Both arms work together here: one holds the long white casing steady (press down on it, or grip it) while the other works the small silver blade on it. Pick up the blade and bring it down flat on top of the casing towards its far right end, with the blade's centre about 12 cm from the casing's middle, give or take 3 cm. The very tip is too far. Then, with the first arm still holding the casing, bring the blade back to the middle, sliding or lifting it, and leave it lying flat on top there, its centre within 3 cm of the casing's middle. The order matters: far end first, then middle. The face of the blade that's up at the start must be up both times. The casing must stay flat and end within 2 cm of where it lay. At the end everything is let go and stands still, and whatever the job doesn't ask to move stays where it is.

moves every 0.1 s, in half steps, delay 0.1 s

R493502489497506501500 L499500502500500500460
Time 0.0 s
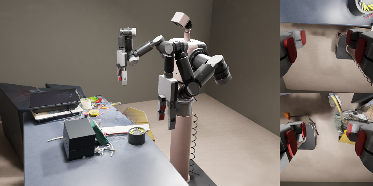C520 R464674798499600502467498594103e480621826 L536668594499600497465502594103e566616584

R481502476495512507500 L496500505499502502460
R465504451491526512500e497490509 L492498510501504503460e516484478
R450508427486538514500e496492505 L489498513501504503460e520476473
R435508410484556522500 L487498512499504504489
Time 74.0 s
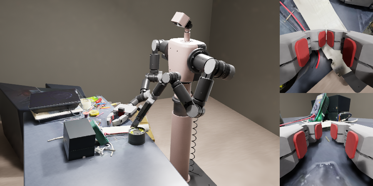C520 R452703664457505410410504543027e519665802 L489702644453586518537500593013e576655606

R495502496500480500500
R494508500501488503500
R498512499501498503505e488490487
R500514500e498494487
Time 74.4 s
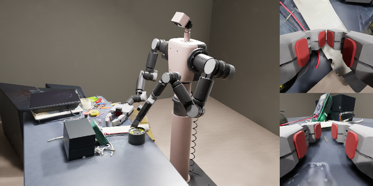C520 R451704664465505406406504535031e509659801 L489702644453586518537500593013e576655606

R500514500
R501508498
R501508498
R500504500
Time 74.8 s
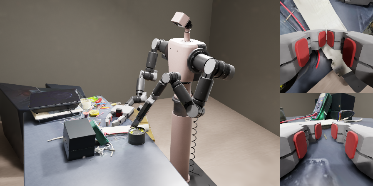C520 R450705664465505407407503536029e509659799 L489702644453586518537500593013e576655606

hold
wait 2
R501500503
R502502505
R502502505500498500491
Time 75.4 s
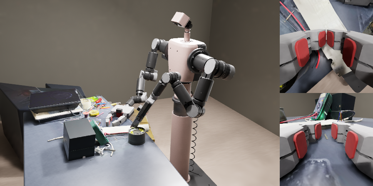C520 R451705664465505407407503536029e509659799 L489702644453586518537500593013e576655606

R501502503500498500491
R500500500498498499495
R500500500498498499492
hold
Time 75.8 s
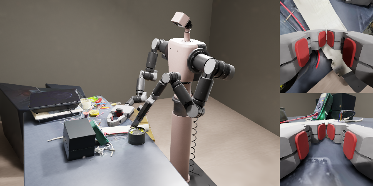C520 R451705664465505406406503535012e508659800 L489702644453586518537500593013e576655606

hold
hold
hold
hold
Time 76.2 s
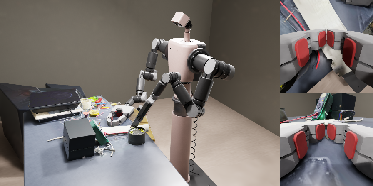C520 R451705664465505406406503535012e508659800 L489702644453586518537500593013e576655606

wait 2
R500494500500500500500
R500488500
R500476500
R500466500
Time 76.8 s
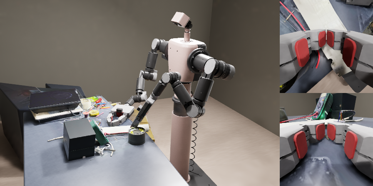C520 R451705664465506406406503535011e509660802 L489702644453586518537500593013e576655606

R499462497e523520530
R499464491500502500500e534522517
R500476470498508499500
R506482449498512499500
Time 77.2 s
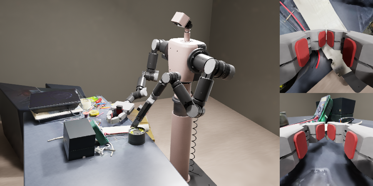C520 R451698663464506407407502536011e513663806 L489702644453586518537500593013e576655606

R510492438499512497500
R509498435499512497500
R507504451500508500500
R505506470499506497500
